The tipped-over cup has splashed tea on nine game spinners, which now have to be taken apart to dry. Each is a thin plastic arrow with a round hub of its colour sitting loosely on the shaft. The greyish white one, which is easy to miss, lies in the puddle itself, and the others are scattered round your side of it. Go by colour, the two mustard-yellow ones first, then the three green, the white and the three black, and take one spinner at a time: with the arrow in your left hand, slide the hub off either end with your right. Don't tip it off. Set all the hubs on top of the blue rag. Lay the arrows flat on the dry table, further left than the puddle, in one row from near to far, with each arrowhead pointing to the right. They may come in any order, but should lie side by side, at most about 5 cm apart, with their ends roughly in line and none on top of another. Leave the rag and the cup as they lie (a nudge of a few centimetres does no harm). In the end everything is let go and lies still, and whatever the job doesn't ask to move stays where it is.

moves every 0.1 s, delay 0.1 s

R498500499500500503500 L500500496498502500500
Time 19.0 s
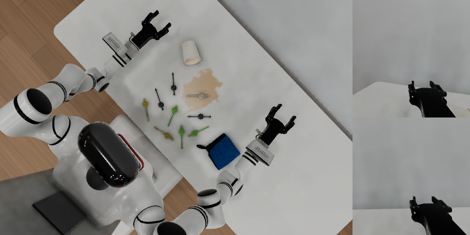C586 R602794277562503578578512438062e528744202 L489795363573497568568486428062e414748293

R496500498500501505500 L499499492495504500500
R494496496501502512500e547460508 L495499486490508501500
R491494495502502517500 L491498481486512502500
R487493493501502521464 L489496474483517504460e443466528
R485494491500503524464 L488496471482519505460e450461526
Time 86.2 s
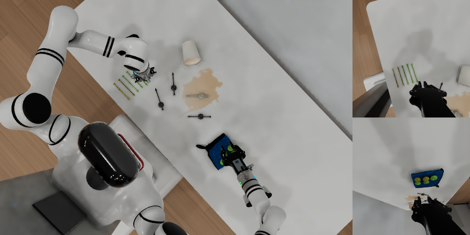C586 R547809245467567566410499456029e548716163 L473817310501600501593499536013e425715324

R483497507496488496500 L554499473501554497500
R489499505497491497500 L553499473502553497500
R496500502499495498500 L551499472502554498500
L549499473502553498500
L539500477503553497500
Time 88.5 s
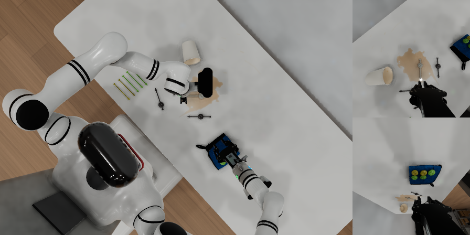C586 R540808247460572557418500443029e552711168 L510818295510600500499501400013e456711308

L525522497
L518522495
L509519492
L503514494499500500495
L502510496499500500495
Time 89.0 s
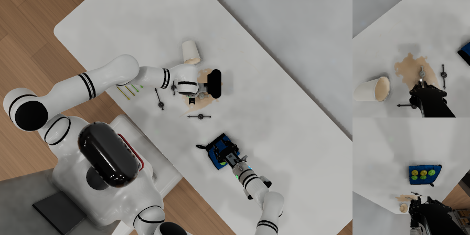C586 R540808247460572557418500443029e552711168 L518827295510600500499500400012e462718296

L501506498
L501503499
L501501499500500499493
L501501500500500499493
hold
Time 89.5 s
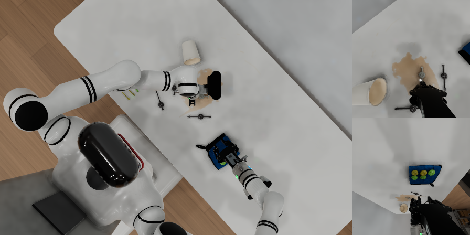C586 R540808247460572557418500443029e552711168 L518829293510599499499499400002e463719293

L501500503
hold
hold
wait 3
R499500501500500500509 L500495500
R497499503500500500509 L500490500
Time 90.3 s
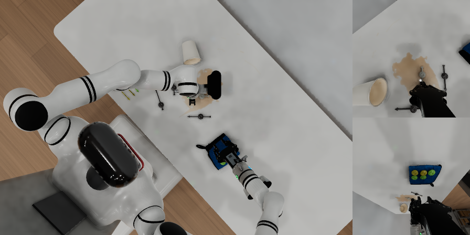C586 R540808247460572557418500443030e552711168 L518829294511599499499499400002e463719294

R488498511500498500506 L497480500501503500499
R480497518500496500500 L494472500501505501499
R471495530501494500500 L484472496501517500499
R464495536502493500500 L476475492501526500499
R461495539502493500500 L466485486500535501499
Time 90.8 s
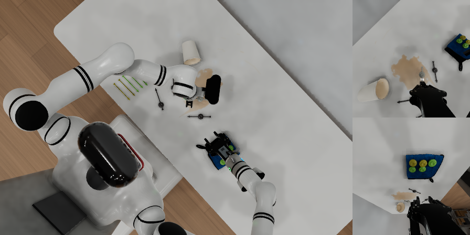C586 R531807255457572554421499439037e554711173 L514818290511599498482500402002e459713304

R461497538502493500500 L464492486501541500499
R465498534502493500500 L471498488500534500499
R469500530502493501500 L482499492500525500499
R475504524501495500500 L492499498500513500499
R480506520 L497500499500505500499
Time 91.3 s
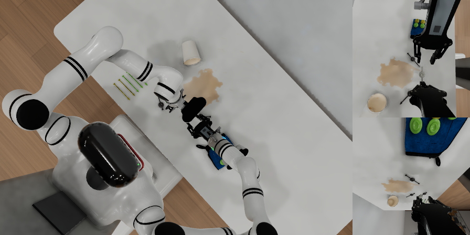C586 R514807270451570551428499431037e555714187 L501816283507599493431500427002e453709313

R486505513
R492503509
R497502504
R499500503
hold
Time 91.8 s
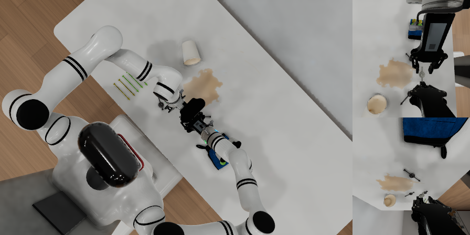C586 R509809275450570550429499430037e554716193 L501815283508599493430500429002e453709313

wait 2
R498503503
R496506505501499500500
R493510508
R491512509
R491509506
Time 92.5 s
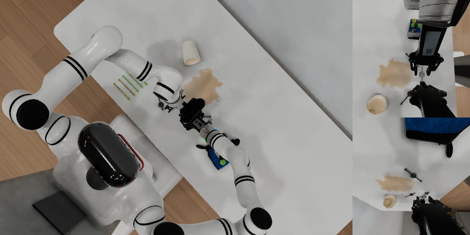C586 R507812277450570551429500429037e553719194 L501816283507599493429500429002e453709313

R495505504
R499502502500500500476
R500501501500500500476
R500500501500500500484
R500500501500500500494
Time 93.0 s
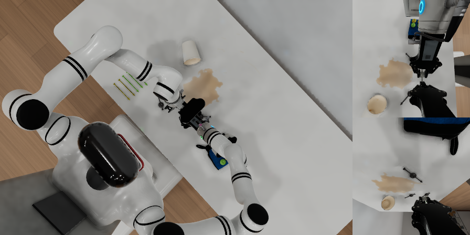C586 R506814279450570550429500429020e551721196 L501816283508599493429500429002e453709313

R500500500500500500494
R500500500500500500494
R502499497500500500504
R505499495
R513499488
R518499482
R523500476
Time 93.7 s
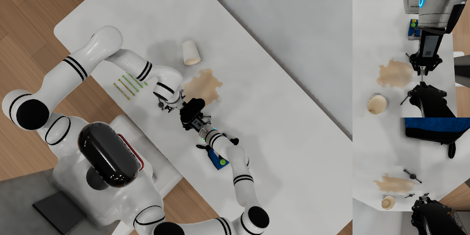C586 R508813276449570550430501428020e552721193 L501816283508599493429500429002e453709313

R524500473
R527501467499502501500 L496500504500497501499
R529501463499504501500 L492500508500494501499
R533502455500506501500 L486500516500480502499e485504511
R536501451501508501500 L482500522500467503499e481504513
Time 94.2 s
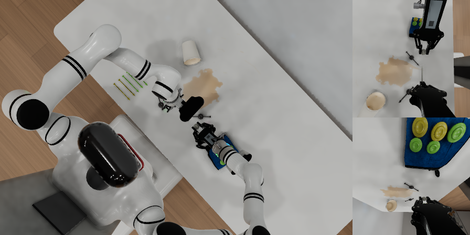C586 R520813262450569552429501430020e552719181 L499815284507600493436499423002e451709315

R538503447500510502500 L477500527500455505499
R536502447500510502500 L475500529500446505499
R531506454499509502500 L476500530501443505499
R525509462499507502500 L475500529501443505499
R515512477500505501500 L476500528502443504499
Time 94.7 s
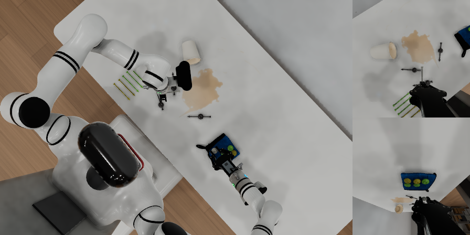C586 R538814239456568559420501440020e548719166 L487816296503600497522496402002e442710320

R507514488501503501500 L475500528503442503499
R500511497 L474500528503443503499
R499508501 L474500529504443503499e480497509
R498503503500500501514 L476502527505442502499e483498507
R500501502500500501509 L480502523505443501499
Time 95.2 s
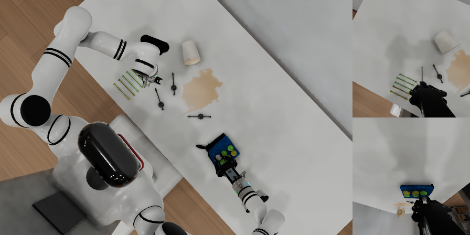C586 R541820234458567561418500443021e545724167 L475816309498600502596503474002e432712324

R500500501500500500506 L485509516505444500499
L489515512506445500499
L495521504504457500499
R501500498 L499523499503468499499
L500520497502482499499
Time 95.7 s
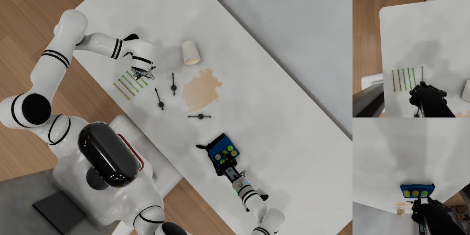C586 R541820235457567561418500443029e546724167 L469822316493599507579501562002e429717323

L501516497500493500499
L501511499500497500514
L501507499500499499512
L501504499500500499509
hold
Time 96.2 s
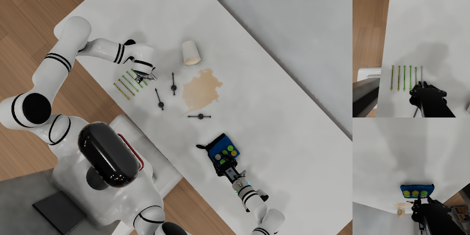C586 R541820234458567561418500443029e546724167 L469828315493599507571500570013e429721320

hold
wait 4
R500495500 L500490500
R500490500 L500480500
R501481501 L504472498500505500500
R501475503 L508469495500510500500
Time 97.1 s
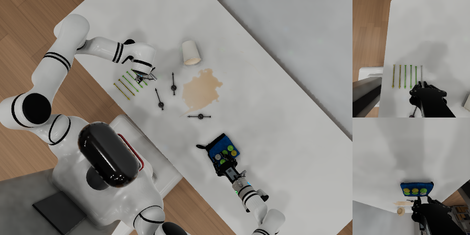C586 R541817235457567561418500443029e546722165 L469823314493600507572500570013e430720321

R502476510499500499500 L520479482498524500500
R502481516498500498500 L529491472497535500500
R501488524497499496500 L540498458496545499500
R500494527497498496500 L546499451496551499500
R500497522498498497500 L549498448497553498500
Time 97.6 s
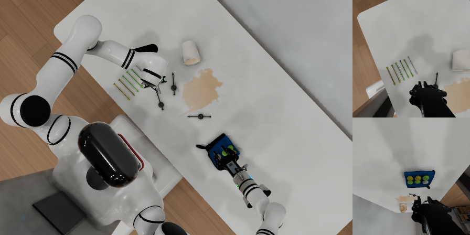C586 R540808242459570559417499444029e550713164 L482817302496600506598502519013e440715318

R500498516 L549498447498554498500
R500500508 L546499449499554498500
R500500504 L544499450499553497500
L534500459500553497500
L526499468501553497500e520490478
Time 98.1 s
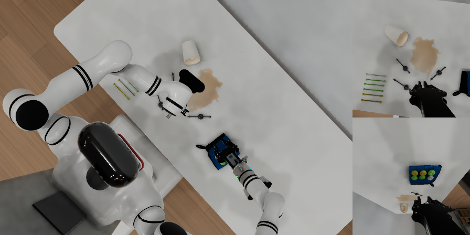C586 R540808247460571557418499443029e552712168 L505817279505600503569499428013e459714304

L514499483502546497500e511489491
L509498492502540497500
L502499498501528498500
L502498499500516498500
L500499501500507499500
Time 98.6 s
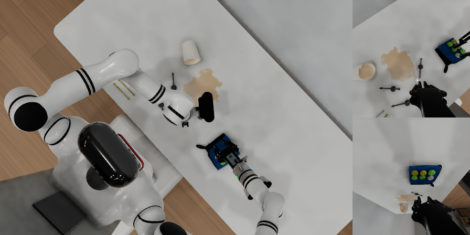C586 R540808247460572557418500443029e552712168 L510817273510599500506500400013e463711300

hold
hold
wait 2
L505504501
L509509501501501500500
L514517498500502501500
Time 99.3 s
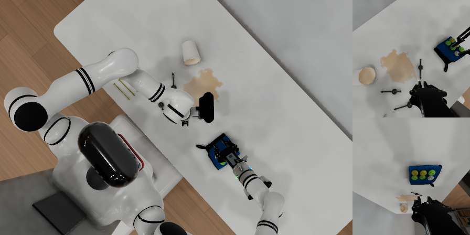C586 R540808247460572557418500443029e552712168 L511818274511599501501500400013e463711300

L518522495
L513521495499501500500
L506518493
L501514494499500500495
L499511496500499501495
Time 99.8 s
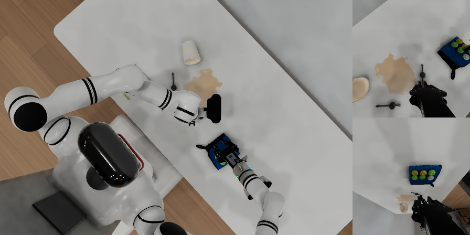C586 R540808247460572557418500443029e552712168 L518826274511599500498500400012e465717290

L499507497
L499504497
L499502497499500500493
L500501497499500500493
L500500498
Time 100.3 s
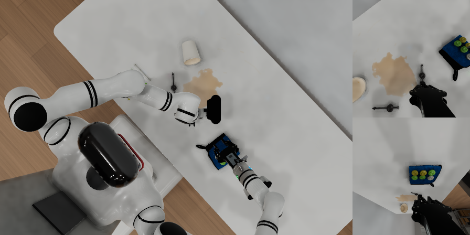C586 R540808247460572557418500443029e552712168 L518829274510599500499500400002e466719288

hold
hold
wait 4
R498500501500500500509 L499495500
R496499503500499500509 L499490500
R488498511500498500506 L499479504501503499499
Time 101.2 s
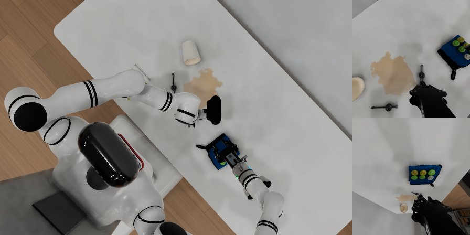C586 R540808248460572557418499443034e552712168 L517828272510600499499499400002e465718289

R481497519500497500500 L497471508501506499499
R470495529501495500500 L487471515501516499499
R465495535502493500500 L479476522501525500499
R461495538502492500500 L470486527501534500499
R461497538502493500500 L468492528500539500499
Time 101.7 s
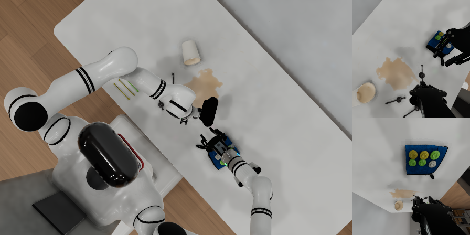C586 R527807259455571554423499437037e554712176 L510817276510599497468500405002e462710302

R465499534502493500500 L474497521500532500499
R469501530502494500500 L485499515500523499499
R476504524501496500500 L494500506499513499499
R481506519 L498500503499504500499
R488506513
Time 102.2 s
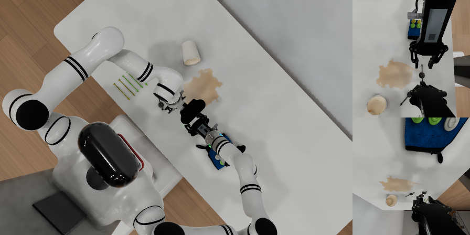C586 R512808272450570551429500430037e555715189 L501815282507599493429500429002e454708313

R492503509
R497501504 Le497506501
Le497506501
L498501501
hold
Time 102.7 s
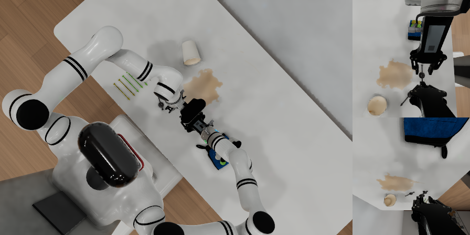C586 R509809275450570550429500429037e554716192 L501815283507599492429500430002e453709313

hold
hold
hold
hold
hold
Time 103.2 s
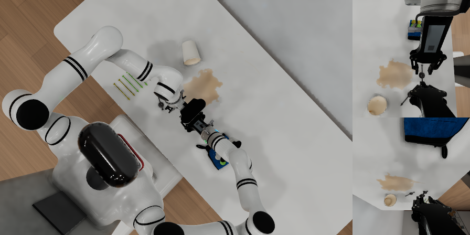C586 R509809275450570551429500430037e554716193 L501815283508599492429500430002e453709313

R498504503
R495507505
R491510507
R490512509
R492509507
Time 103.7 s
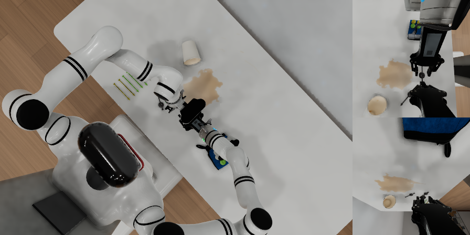C586 R507812277450570551429500430037e553718194 L501815283508599492429500430002e453709313

R494505505
R498502503500500500476
R500501501500500500476
R500500501500500500484
R500500501500500500494
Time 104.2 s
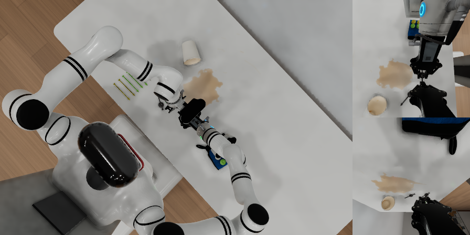C586 R505814278450570551429500430020e552721196 L501815283508599492429500430002e453709313

R500500500500500500494
R500500500500500500494
R502500497500500500504
R505499495
R512499487
R518500482
R522501477
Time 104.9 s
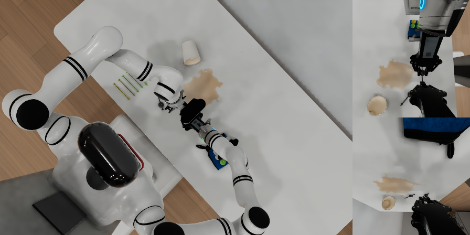C586 R508814276450570550429501429020e552720193 L501815283508599492429500430002e453709313

R524501476
R527501474 L498501502
R529501473500502501500 L497501504
R535501468500505501500 L493500511502510500499
R541501462499507501500 L490499517503520499499
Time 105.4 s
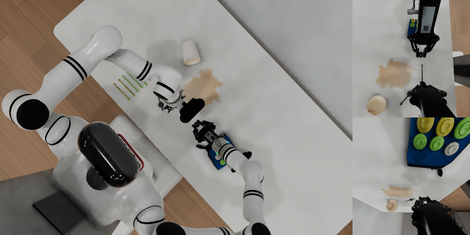C586 R521814264450570552429501430020e552720183 L500816283507599492426500432002e452709314

R544502459498509500500 L485499523504533499499e485498513
R544502460499511500500 L482500527505544499499e483497514
R535507466499509501500 L479500530505551500499
R528512472499508501500 L478499531505554501499
R514513486500504501500 L480499531505554501499
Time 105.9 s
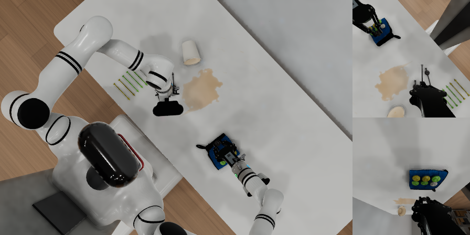C586 R541816247458570557420501440020e550720172 L492816295504600496400504504002e446707319

R504513494 L480499530504555501499
R499509501500501501514 L480499530503555502499
R499505503501501501509 L480499530503554502499e484499509
R500502502501501500506 L480499530503554503499e484501508
L478500530503555504499
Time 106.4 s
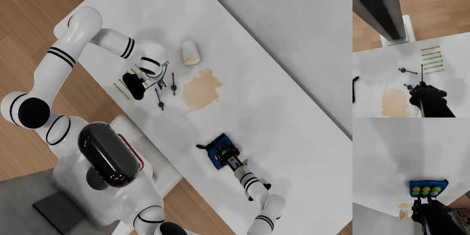C586 R543821244459570558418500443029e548724174 L482815308499600501456499590002e440704323

L483504524502555505499
L489508520501554505499
L496515510500549504499e501515495
L500520503499544504499e503522492
L497523498499530504499
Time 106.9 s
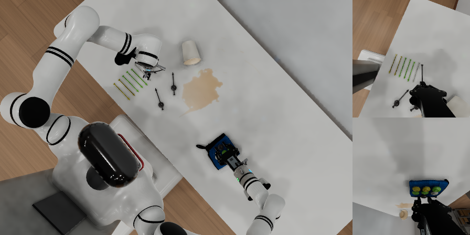C586 R543821244459570559418500443029e548724173 L475819318494600507552497585002e438706324

L498521498499518503499
L501515498500508501499
L501511498e496517495
L501507498500500500514e493515497
L496506500499500501512
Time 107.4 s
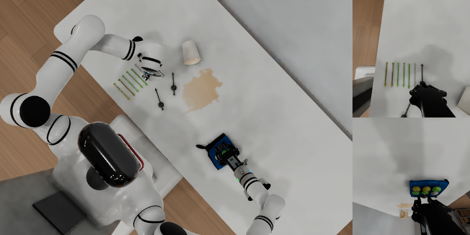C586 R543821244459570559418500443029e548724173 L475827318493599508571499570003e439713321

L498502500500500500509
hold
hold
hold
hold
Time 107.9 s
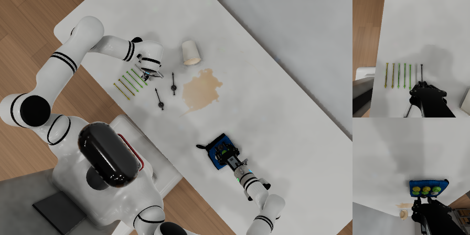C586 R543821244459570559418500443029e548723173 L475828318493599508571500570013e438715320

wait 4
R500494500 L500489499
R499489500 L500479499
R499479500 L503471502500494500500
R499472500 L506468503500488499500
R497475503498499498500 L512479503501475497500
R495482505497499498500 L516491503502464497500
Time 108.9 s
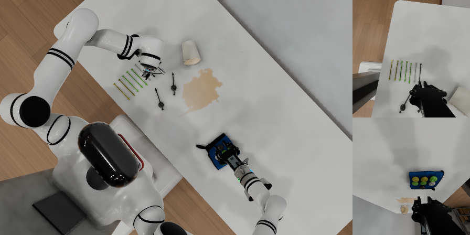C586 R542812246459570559417499444029e550717169 L477817318493600506559499580013e437709323

R495489505 L520499501501455497500
R498495503 L524500497501449496500
L524501497501448496500
L524501496500449496500
L523501497499448496500
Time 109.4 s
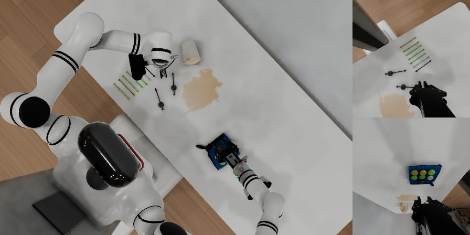C586 R540807247460571558418499443029e552712167 L488816319496600505474494596013e442711320

L523500497499448497500
L519500497499448498500e515500490
L515500495499448498500
L510500496499453497500
L506500497499459498500
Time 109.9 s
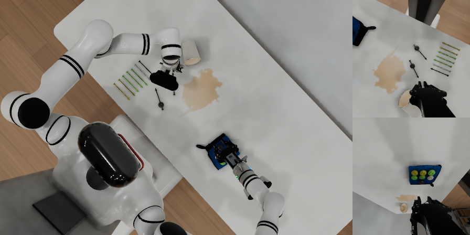C586 R540808247460572557418499443029e552712168 L497816319499600502405498531013e448712316

L501501498499473499500
L500501499499484499500
L500501498499493500500
hold
hold
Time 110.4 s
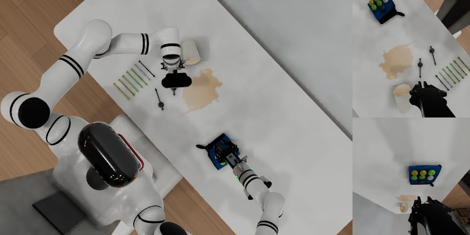C586 R540808247460572557418499443029e552712168 L497816319500600500400500494013e447713316

L500500497
L500499498
hold
hold
hold
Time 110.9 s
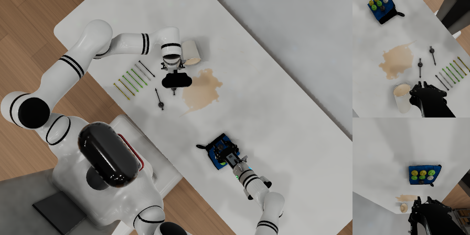C586 R540808247460572557418499443029e552712168 L497816319500600500400500494013e447713315

hold
L500505495
L500510490
L500519483500499499500
L500525478
L499524482
L500520489
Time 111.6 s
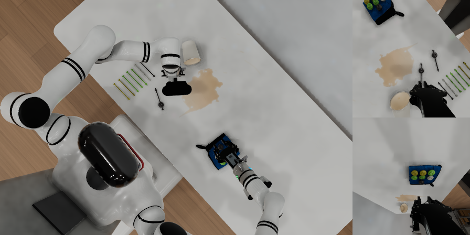C586 R540808247460572557418499443029e552712168 L498823312500600500400500494013e448717313

L500514498500500500495
L500511499500500500495
L500507500
L499504499
L499502501501499500493
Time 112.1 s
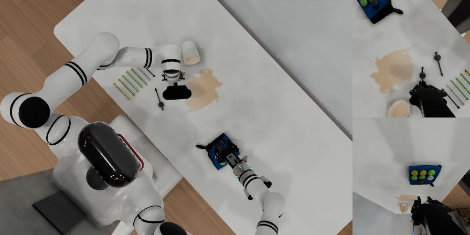C586 R540808247460572557418499443029e552712168 L498829310500600500400500494007e449720310

L500501501501499500493
hold
hold
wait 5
R499499501 L500495501
R498499502 L500490501
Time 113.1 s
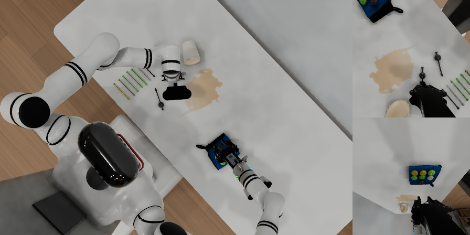C586 R540808247460572557418499443029e552712168 L498829310500600500400500493002e449720310

R491499508500498500509 L500478498500498500499
R484498514501497500509 L500469496500495501499
R472496526502495501506 L502470483500486500499
R463496533502494501500 L502476472500476500499
R459495539503492501500 L504486457500470500499
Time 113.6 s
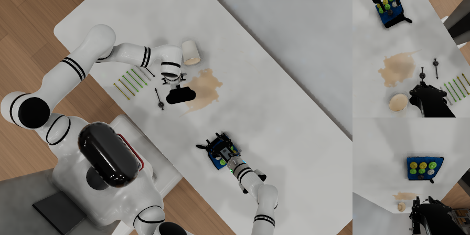C586 R533807254457571556420499440037e553712172 L498818304501600500403500475002e449716313

R458496540503492502500 L505494451501465501499
R461499536502493502500 L504499452500472501499
R464500532502493501500 L503499461499480500499
R472503526502495501500 L501499479500489500499e509497492
R477506521501497501500 L500500490500496501499e507495496
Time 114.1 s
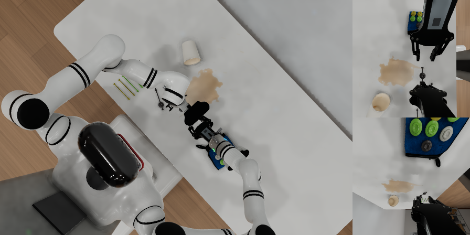C586 R515807270450569552428500431037e554715185 L501816285500600500428500431002e454717307

R484507513 L501499497
R488503509
R495502505
R497501502
hold
